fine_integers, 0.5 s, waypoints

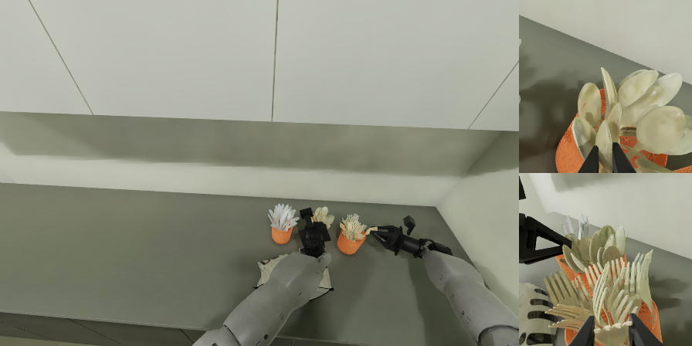R 618 -388 147, 48 88 -1, 84 -46 -28, 22. L 651 -160 143, 86 -21 -47, 0 -91 41, 9. Base. Camera 155 59 864, 74 0 -67, 0 -100 0
61836,-38835,14715,-16269,-6727,-13576,2201,65064,-16049,14308,23984,2985,13597,862,0,0,0

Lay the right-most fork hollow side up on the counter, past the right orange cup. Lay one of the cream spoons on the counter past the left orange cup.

61400,-38901,14326,-16291,-6631,-13514,1692,65242,-15941,14650,23912,3021,13700,319,0,0,0
